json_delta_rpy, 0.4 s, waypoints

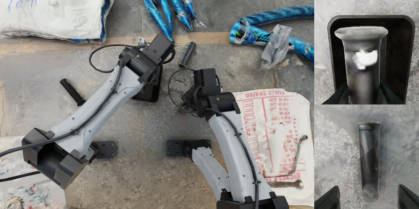R 202 -211 83, 11 -12 -99, -70 -71 0, 60. L 297 -8 124, 19 -4 -98, -14 -99 1, 29. Camera 150 7 714, 6 -11 -99, 0 -99 11

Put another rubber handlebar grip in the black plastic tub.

{"right": {"position": {"x": 10.8, "y": -3.6, "z": -51.6}, "rotation": {"roll": -0.1, "pitch": -2.3, "yaw": 0.3}, "grip": 0.60}, "left": {"position": {"x": 2.3, "y": 5.4, "z": -59.2}, "rotation": {"roll": -0.4, "pitch": -0.6, "yaw": -0.5}, "grip": 0.17}}
